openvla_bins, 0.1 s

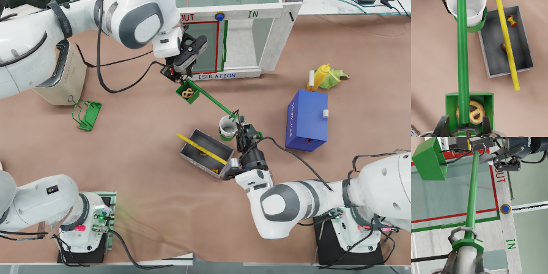R 115 -50 787, -20 -91 37, 16 -40 -90, 18. L -69 -197 816, 18 45 88, -66 71 -23, 32. Camera 1037, -1 -33 -94

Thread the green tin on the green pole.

128 128 128 128 128 128 1 128 128 128 128 128 128 1
